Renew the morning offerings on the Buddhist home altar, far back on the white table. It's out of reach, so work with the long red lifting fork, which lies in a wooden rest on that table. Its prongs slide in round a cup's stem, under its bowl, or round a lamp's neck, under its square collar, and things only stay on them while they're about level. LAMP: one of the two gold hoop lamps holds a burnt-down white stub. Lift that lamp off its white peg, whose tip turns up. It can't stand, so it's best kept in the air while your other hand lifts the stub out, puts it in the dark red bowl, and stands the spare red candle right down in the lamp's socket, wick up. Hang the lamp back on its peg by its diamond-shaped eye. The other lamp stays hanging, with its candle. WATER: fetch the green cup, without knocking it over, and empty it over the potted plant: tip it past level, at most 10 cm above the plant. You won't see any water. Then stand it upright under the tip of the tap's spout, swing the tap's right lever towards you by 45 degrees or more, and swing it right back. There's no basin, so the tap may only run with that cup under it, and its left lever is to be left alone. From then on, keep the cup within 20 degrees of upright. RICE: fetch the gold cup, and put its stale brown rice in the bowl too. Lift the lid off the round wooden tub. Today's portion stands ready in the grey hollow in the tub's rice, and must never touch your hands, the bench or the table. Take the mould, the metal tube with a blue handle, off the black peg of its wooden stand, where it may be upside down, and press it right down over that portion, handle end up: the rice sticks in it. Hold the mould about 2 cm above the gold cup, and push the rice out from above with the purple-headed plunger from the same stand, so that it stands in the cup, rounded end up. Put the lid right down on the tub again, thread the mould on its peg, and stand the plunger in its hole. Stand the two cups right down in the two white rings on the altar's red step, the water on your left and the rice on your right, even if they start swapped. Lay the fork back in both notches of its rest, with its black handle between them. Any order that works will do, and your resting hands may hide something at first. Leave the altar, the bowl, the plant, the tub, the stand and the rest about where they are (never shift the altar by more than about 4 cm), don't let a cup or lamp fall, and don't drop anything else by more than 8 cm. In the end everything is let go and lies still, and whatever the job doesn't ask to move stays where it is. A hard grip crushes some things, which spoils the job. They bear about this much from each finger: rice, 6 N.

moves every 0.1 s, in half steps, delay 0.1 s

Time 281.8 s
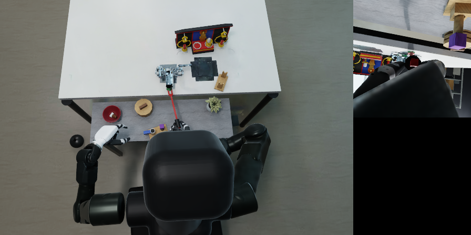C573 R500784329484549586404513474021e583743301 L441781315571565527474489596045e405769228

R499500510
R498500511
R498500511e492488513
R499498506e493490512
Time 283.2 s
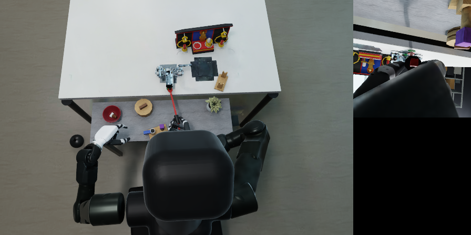C573 R500784334484548586404513475021e581740304 L441781315571565527474489596045e405769228

R497498507
R498498501
R500494500
R500488500
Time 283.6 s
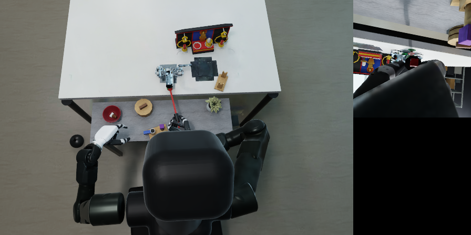C573 R499784335484548586404513475021e581739304 L441781315571565527474489596045e405769228

R501486502502500499490
R503486501
R504492502
R504496502e495490508
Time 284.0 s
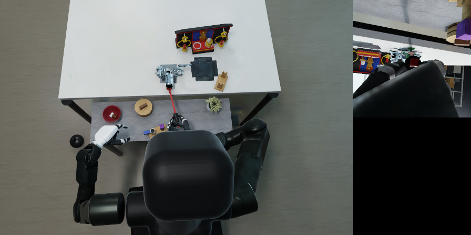C573 R499782335483548586404512474021e581738305 L441781315571565527474489596045e405769228

R504498502e495492508
R501496502
R501494502
R500496500
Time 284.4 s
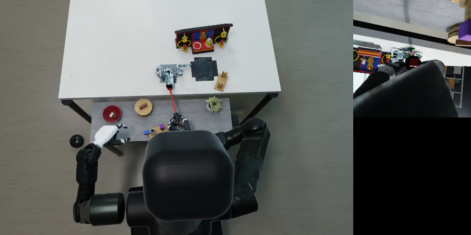C573 R499782335483548586404514474021e581737306 L441781315571565527474489596045e405769228

hold
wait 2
R510502501
R517502501
R527502504
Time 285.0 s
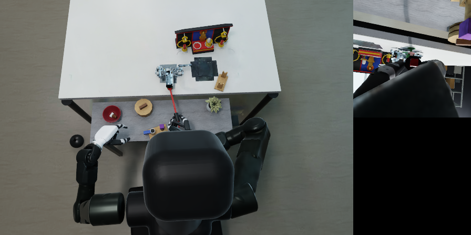C573 R501781335484547587404514475021e582737306 L441781315571565527474489596046e405769228

R531502504
R535502506
R536502508
R535502510
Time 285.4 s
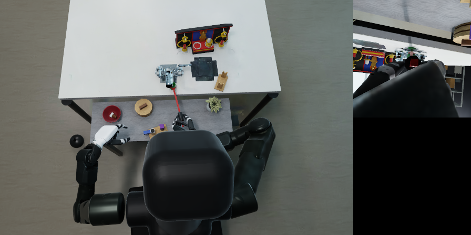C573 R505781336483547586404513474021e586735304 L441781315571565527474489596046e405769228

R537502509
R536502508
R537500509
R524486508
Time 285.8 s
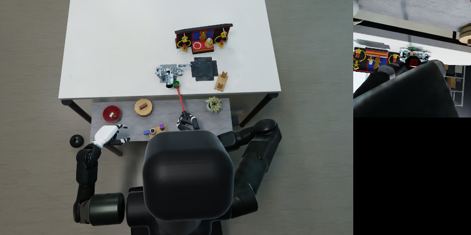C573 R511781338483547586404513474021e591732303 L441781315571565527474489596046e405769228

R514472507
R507466503
R503466505
R505480504e508494497
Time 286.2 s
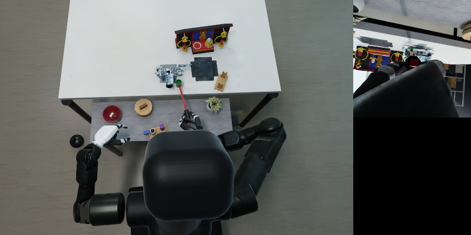C573 R512776338483548586404512474021e593729303 L441781315571565527474489596046e405769228

R504492502e505502497
R503504498
R504510495
R502506496
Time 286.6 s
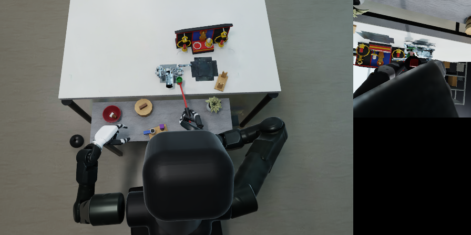C573 R512774339484546587404513475021e594727303 L441781315571565527474489596046e405769228

R502506496
R501504497
hold
hold
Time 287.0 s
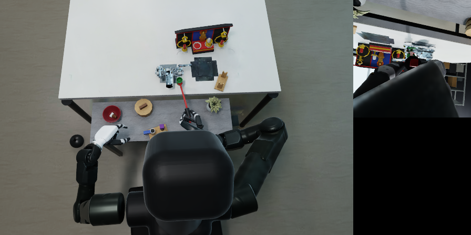C573 R513774339484547587404513475021e594727303 L441781315571565527474489596046e405769228

hold
R508500505
R514500507
R531498515501504502490
R544494519
R562494526
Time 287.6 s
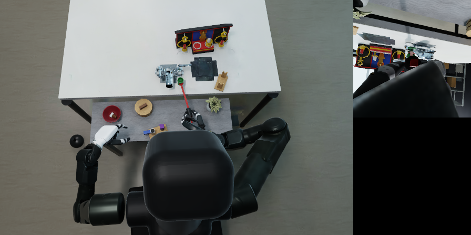C573 R516774340483548586404512474021e598725301 L441781315571565527474489596046e405769228

R575492535502506499490
R566492531503508498490
R562490536502508499490
R563490542500506500490
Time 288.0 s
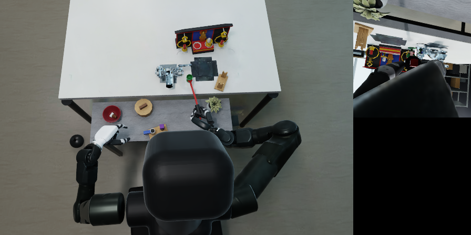C573 R526774344484548586404512476021e604720297 L441781315571565527474489596046e405769228

R562488543502508499490e535482470
R559482554504508499490e529488471
R558494553500508500490
R554502546499508498490
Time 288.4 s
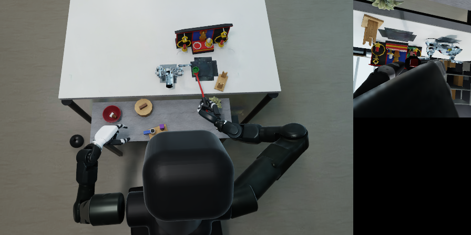C573 R536772353487548587403512478021e608717294 L441781315571565527474489596046e405769228

R532484560503508501490
R518478572501508502490
R507474569504508502490e489506509
R479474566504506502490e477518520
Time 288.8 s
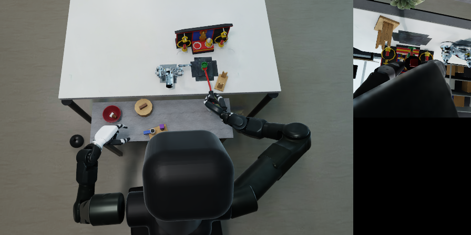C573 R542769365492548587402512484021e608716295 L441781315571565527474489596046e405769228

R463492557498506501490
R461504542497504499490
R444486546501504502490
R435482550501504502490
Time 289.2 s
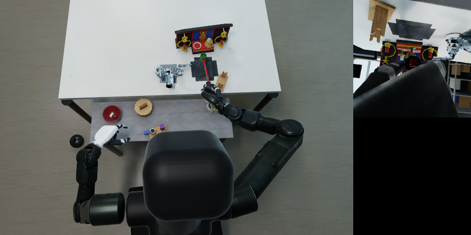C573 R537769373496550587401513488021e602718300 L441781315571565527474489596046e405769228

R440484554
R451486556
R470492556
R481492551504500502490
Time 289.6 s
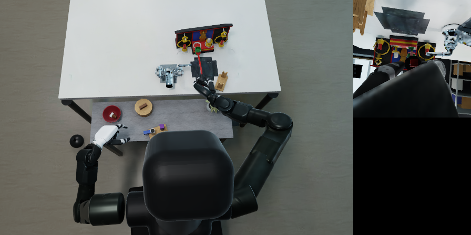C573 R530768383497550587401513489021e595720306 L441781315571565527474489596046e405769228

R486492540
R489496531
R490496528
R490496525
